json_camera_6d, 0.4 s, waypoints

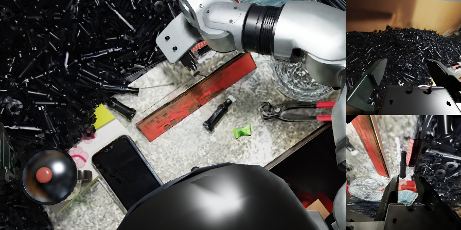R 74 -143 713, 20 6 98, -54 -83 16, 31. L -260 30 533, -19 -86 48, 98 -22 0, 82. Camera 725, 0 -18 -98
{"right": {"position": [0.074, -0.143, 0.713], "rotation": [-0.820, 0.557, 0.134, -0.538, -0.829, 0.156], "gripper": 0.031}, "left": {"position": [-0.260, 0.030, 0.533], "rotation": [-0.103, -0.465, -0.879, 0.976, -0.217, 0.001], "gripper": 0.082}}

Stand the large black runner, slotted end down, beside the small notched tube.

{"right": {"position": [0.086, -0.134, 0.750], "rotation": [-0.819, 0.550, 0.162, -0.528, -0.834, 0.162], "gripper": 0.027}, "left": {"position": [-0.260, 0.030, 0.533], "rotation": [-0.103, -0.465, -0.879, 0.976, -0.218, 0.001], "gripper": 0.082}}
